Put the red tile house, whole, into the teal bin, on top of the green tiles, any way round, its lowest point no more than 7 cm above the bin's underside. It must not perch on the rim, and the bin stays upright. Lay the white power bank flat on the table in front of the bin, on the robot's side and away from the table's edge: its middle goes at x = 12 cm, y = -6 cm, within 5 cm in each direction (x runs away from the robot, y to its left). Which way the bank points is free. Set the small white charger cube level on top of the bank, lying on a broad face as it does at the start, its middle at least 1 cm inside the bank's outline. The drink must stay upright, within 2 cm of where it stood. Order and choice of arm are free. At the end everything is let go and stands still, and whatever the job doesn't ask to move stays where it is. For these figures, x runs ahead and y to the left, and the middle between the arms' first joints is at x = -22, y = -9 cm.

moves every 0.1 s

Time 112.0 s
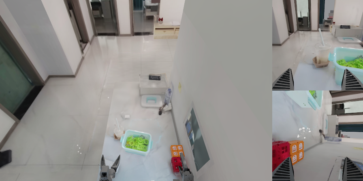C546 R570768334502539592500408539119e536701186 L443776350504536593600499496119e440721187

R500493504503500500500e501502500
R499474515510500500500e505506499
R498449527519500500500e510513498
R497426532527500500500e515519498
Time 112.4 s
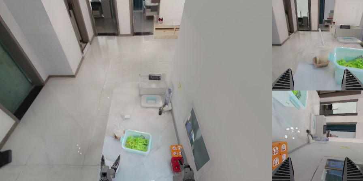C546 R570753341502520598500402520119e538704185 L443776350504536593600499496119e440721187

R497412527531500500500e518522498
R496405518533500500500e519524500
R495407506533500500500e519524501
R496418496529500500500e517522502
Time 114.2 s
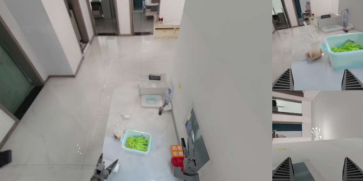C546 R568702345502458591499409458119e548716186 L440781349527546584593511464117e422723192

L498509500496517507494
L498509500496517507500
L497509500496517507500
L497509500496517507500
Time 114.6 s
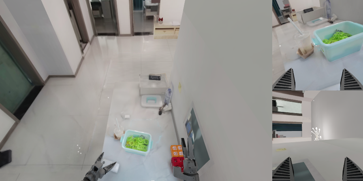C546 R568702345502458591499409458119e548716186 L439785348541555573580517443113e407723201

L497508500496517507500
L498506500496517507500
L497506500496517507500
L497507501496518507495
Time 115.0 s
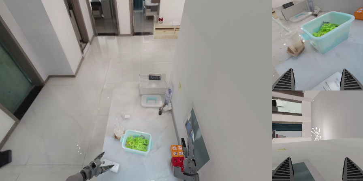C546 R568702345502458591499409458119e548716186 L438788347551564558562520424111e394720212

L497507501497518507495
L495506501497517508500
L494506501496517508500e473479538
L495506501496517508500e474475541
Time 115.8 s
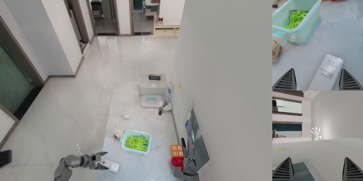C546 R568702345502458591499409458119e548716186 L434795346555580523516517403106e377707243

L494507501497518508495e492467547
L495510497495518508500
L495509497495517507500
L497503501498511504500
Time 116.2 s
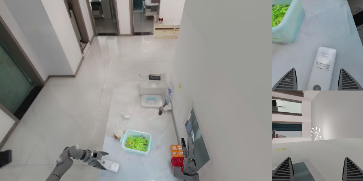C546 R568702345502458591499409458119e548716186 L432799345551586506492512401102e376697260

L497502502499509504500
L497504499498510504500
L497503500498510504500
L498502501498507503500
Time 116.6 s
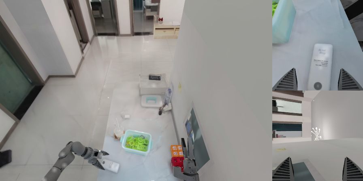C546 R568702345502458591499409458119e548716186 L431801344546589498479508403102e377693268

L498502500498507503500
L497500504499508503500
L496493514502508503500
L498487520504505502500
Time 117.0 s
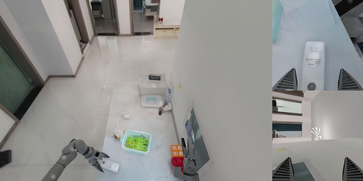C546 R568702345502458591499409458119e548716186 L430804341543590489470502405102e377695274

L500489515504502501500
L500495506
hold
hold
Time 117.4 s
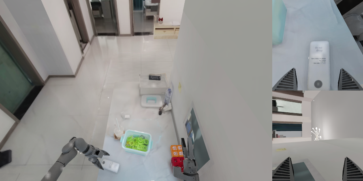C546 R568702345502458591499409458119e548716186 L430802344542590491468505405102e377695274

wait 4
L505506498
L511513495
L515520495500501500500
L515523495
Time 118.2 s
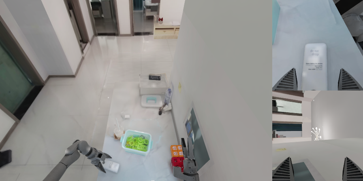C546 R568702345502458591499409458119e548716186 L434809340542590489468503405102e377697275

L512516504e498522499
L510514505e498527496
L512511503
L508507503
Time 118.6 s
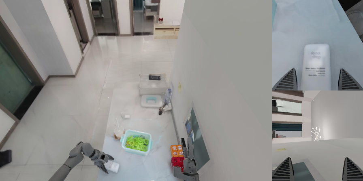C546 R568702345502458591499409458119e548716186 L437815340541590490467504406102e377704275

L503503503501500500495
L502500503501500500495
L501499502501500500490
L501500502500500500490
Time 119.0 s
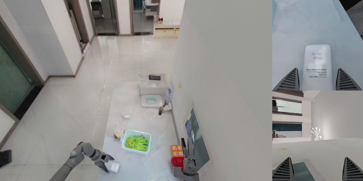C546 R568702345502458591499409458119e548716186 L438816341541591490467504406090e377705275

L500500501500500500490
L500499503501500500490
L499500501500500500490
L500500499500500499490
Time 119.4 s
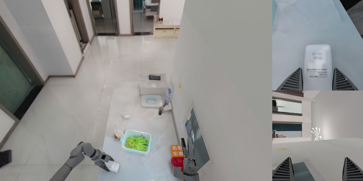C546 R568702345502458591499409458119e548716186 L438816341541591490467505406073e377705275

L500500500500500500490
L501500499500500500490
L501500500500500500495
L500500500500500500495
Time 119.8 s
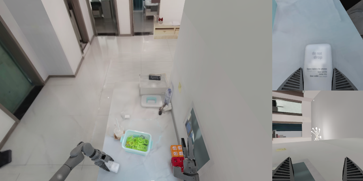C546 R568702345502458591499409458119e548716186 L438816341541591490467505406071e377704275

L503492500500500500495
L505485500500500500505
L507479499
L508478497e499495495
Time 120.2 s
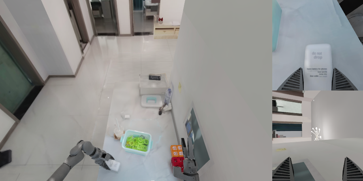C546 R568702345502458591499409458119e548716186 L440809342541591491467506406071e377701275

L505488496e499501496
L503498496
hold
hold
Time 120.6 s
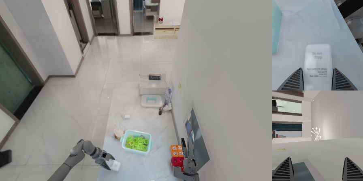C546 R568702345502458591499409458119e548716186 L441807341541591490467505406071e377702274

hold
L514499500500496500500
L528498500500491500500
L536498498500489499500
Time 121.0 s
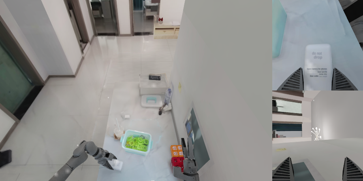C546 R568702345502458591499409458119e548716186 L448807341542591494475505403071e377702273

L538498496499489499500
L536498497500490500500
L535495502501490500500e501518503
L536495502501489500500e502525506
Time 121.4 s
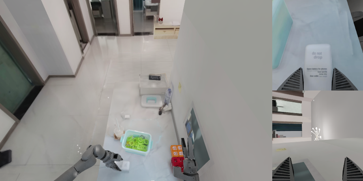C546 R568702345502458591499409458119e548716186 L462807339542591499490503401071e377707275

L537493504501489499500
L536492507502489499500
L537492508503489500500
L537491507503490500500
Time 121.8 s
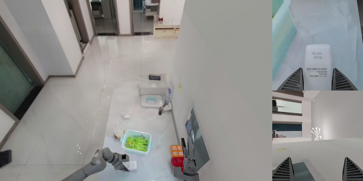C546 R568702345502458591499409458119e548716186 L477807338541591505506503400071e380718281

L537490509503490499500
L538491509503489499500
L537492507502491496500
L523492507502494499500
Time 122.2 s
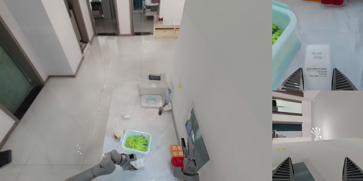C546 R568702345502458591499409458119e548716186 L491805339544589511518504402071e386728291

L522502501500493502500e503448555
L522506506501491505500e511451566
L520503511502489505500e516464562
L518504512503489505500e519476553
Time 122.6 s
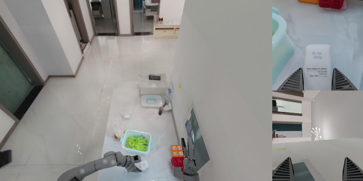C546 R568702345502458591499409458119e548716186 L498809337543589512522502402071e388722301

L516506511502491504500e520485544
L514507511502493503500e519491535
L512505513503495502500e515494525
L508498514503498500500
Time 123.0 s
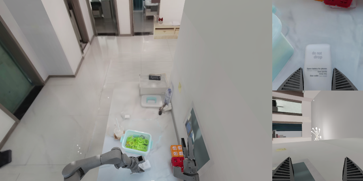C546 R568702345502458591499409458119e548716186 L503812338539591516529504404071e394719312

L506499508
L505504503
L506505502e503490509
L505504501e502486510
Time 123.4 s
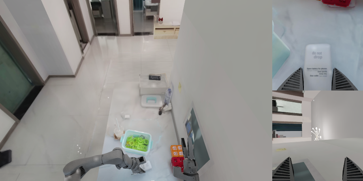C546 R568702345502458591499409458119e548716186 L505814337539591514528503404071e395719314

L503498511
L502499510
L503502504
L504503504e503489508
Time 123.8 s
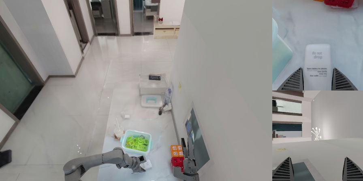C546 R568702345502458591499409458119e548716186 L505815338539591515528504404071e395717315

L503502503e502489508
L500500500500500500500
L500500500
hold
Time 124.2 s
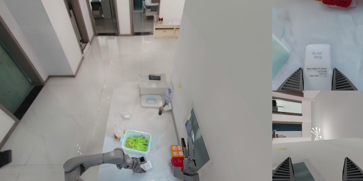C546 R568702345502458591499409458119e548716186 L506816337539591515528504404071e396715317

hold
hold
Le499504497
L500499503
L500500502500499500500
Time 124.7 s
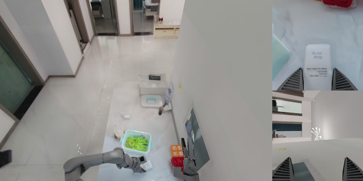C546 R568702345502458591499409458119e548716186 L506815338539591515528504404071e396715317

L500498505e500488505
L500498506501499500500e500485506
L500500500500500500500
L500500500
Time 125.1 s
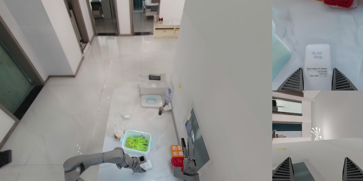C546 R568702345502458591499409458119e548716186 L505815338539591515528503404071e396713318

L501502493
L501500496
L501499497
hold
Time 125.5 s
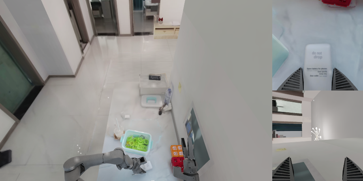C546 R568702345502458591499409458119e548716186 L506816336539591515528503404071e396714317

hold
hold
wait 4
L499498500500501500500
L498497500500502500500
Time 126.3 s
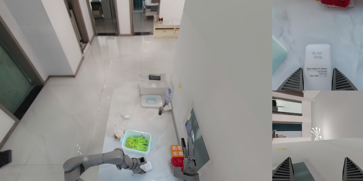C546 R568702345502458591499409458119e548716186 L506815336539591514527503404071e396713317

L495494502501505500500
L492492503501506501500e494477502
L488494505501506500500e492475499
L491491513503506498500
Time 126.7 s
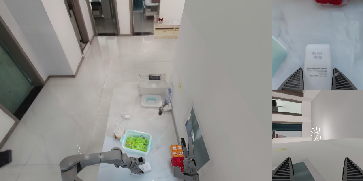C546 R568702345502458591499409458119e548716186 L502813336540591511519503402071e393707317

L493494510503503499500
L496499505501502500500
L497501506500503500500
L496501507
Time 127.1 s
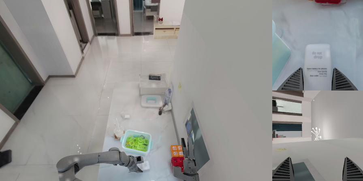C546 R568702345502458591499409458119e548716186 L500813338541591510515504401071e391704315

L497500507
L498502505e500493502
L499504505e500493502
L499502509
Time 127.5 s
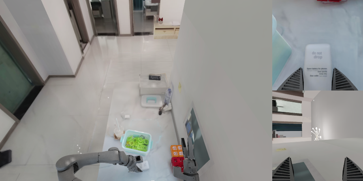C546 R568702345502458591499409458119e548716186 L499814339541591510515504401071e391703315

L500502507
L500503502
L500502502
hold
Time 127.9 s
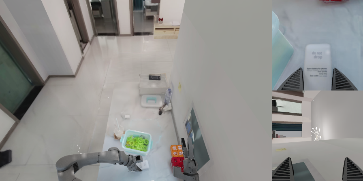C546 R568702345502458591499409458119e548716186 L499815340541591510515505401071e391703315

hold
hold
L501500498500501499520
L501499496500501500520
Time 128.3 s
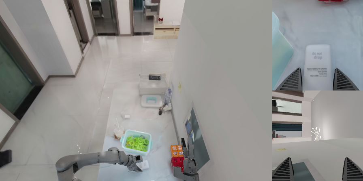C546 R568702345502458591499409458119e548716186 L500815340542590510514505401083e390702315

L500487493500501498512
L500475492500502495500
L509465490499504492500
L517460489500504491500
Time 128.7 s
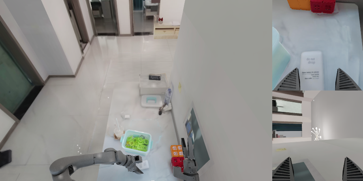C546 R568702345502458591499409458119e548716186 L502804335549587507510502401089e387698311

L526470490500503493511
L531483488499503495511
L532488490500503495506
L533491493500502496510
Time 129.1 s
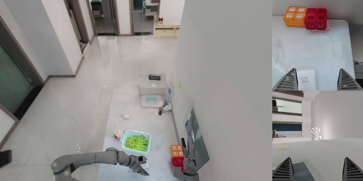C546 R568702345502458591499409458119e548716186 L515797331556582505507501400102e389698314

L535492493500502497509
L534494494500502497505e520519521
L534497496500502497506e522521520
L535502495498502498505
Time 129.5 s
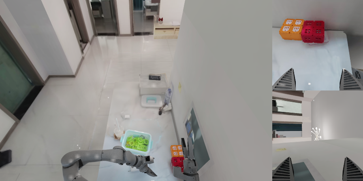C546 R568702345502458591499409458119e548716186 L529794330561579504505501400111e397704322

L535501499
L535501503500502499500
L536501504500502498500
L534502505
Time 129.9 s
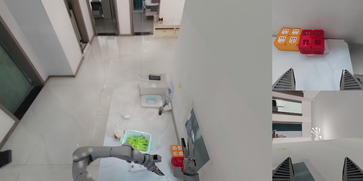C546 R568702345502458591499409458119e548716186 L543794332563578503504500400112e409709330

L535503507500501499506
L532504506500501499506
L527504506
L522503504
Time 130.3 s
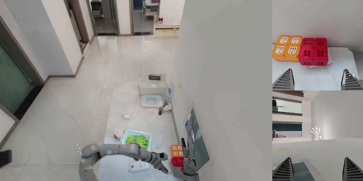C546 R568702345502458591499409458119e548716186 L555795334564577502503500400117e420711335

L518502504500501500500
L514502504
L512501504
L510501503
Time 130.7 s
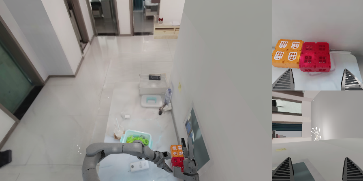C546 R568702345502458591499409458119e548716186 L561795336564577502502500400117e425712337

L508501502500500499500
L506501501
L505502500
L505502501
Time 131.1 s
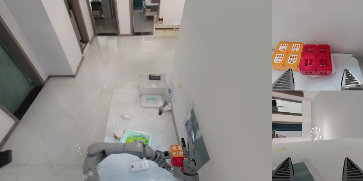C546 R568702345502458591499409458119e548716186 L563796337564576502503500400117e427713338

L506501501
L505501501
L503501500
hold
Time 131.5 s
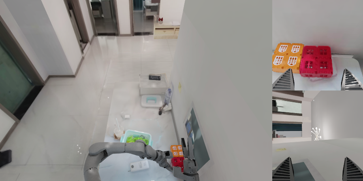C546 R568702345502458591499409458119e548716186 L565796337565576502502500400117e429713338

hold
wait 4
L499509502
L497518503500501500500
L497526502
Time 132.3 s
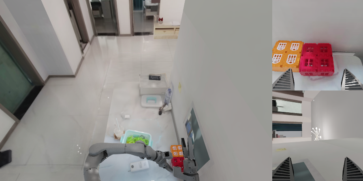C546 R568702345502458591499409458119e548716186 L564801338564577501501501400117e429714338

L498529503
L502526502
L507522501
L509514499
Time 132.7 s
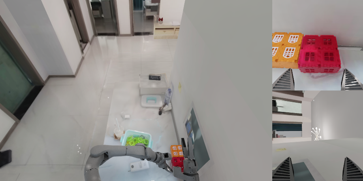C546 R568702345502458591499409458119e548716186 L565811339564577501502501400117e430718337

L508508497
L505504498499501500495
L502502498499501500495
L501499500500500500492e499505498
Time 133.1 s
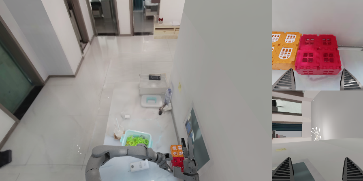C546 R568702345502458591499409458119e548716186 L567812339564577501501500400110e432719337

L500499500500500500492e498505498
L499501496500501500492
L499501497500501500492
L500499500500500500492
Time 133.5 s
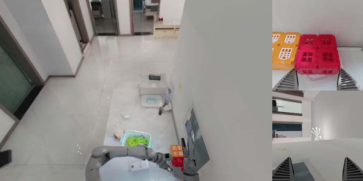C546 R568702345502458591499409458119e548716186 L567813338564577500501500400096e432720336

L500499501500500500492
L500500501500500500492
L500500500500500500495
L500500500500500500495
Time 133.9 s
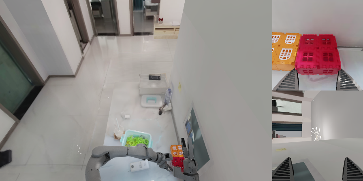C546 R568702345502458591499409458119e548716186 L567812338564576500501500400094e432720336

L498500493500500500506
L496500486
L495500481
L495500480
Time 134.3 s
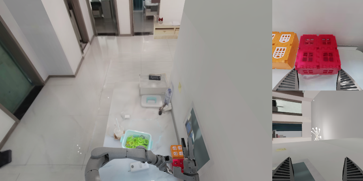C546 R568702345502458591499409458119e548716186 L566812333564576500500500400094e431722335

L497500487500500500526
L499500495500500500526
L499500499500500500516
hold
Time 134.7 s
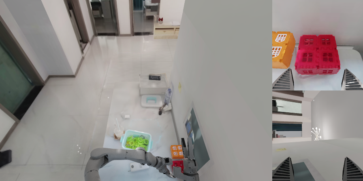C546 R568702345502458591499409458119e548716186 L565812331565576500500500400119e430723335

hold
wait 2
L500491500
L502482500
L512476502
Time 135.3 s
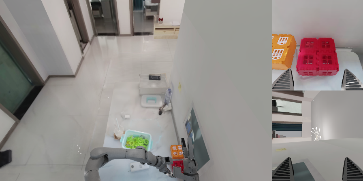C546 R568702345502458591499409458119e548716186 L566807331565576500501500400119e430721335

L521474500
L519482501e519499504
L513491501
L509497500
